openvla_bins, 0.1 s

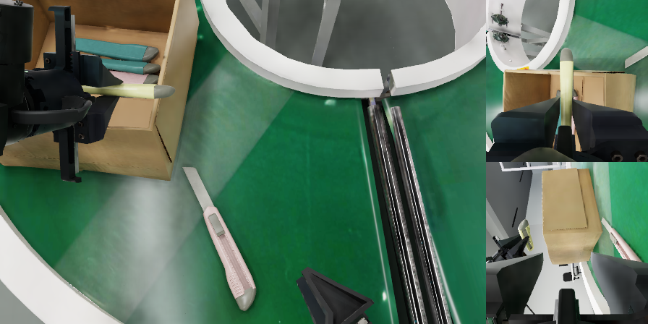R 81 147 567, -59 -73 35, -2 44 90, 52. L -148 -81 523, 31 -25 92, -6 96 28, 12. Camera 698, 0 -37 -93

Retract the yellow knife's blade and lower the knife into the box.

128 128 128 128 128 128 159 121 114 137 135 128 127 14
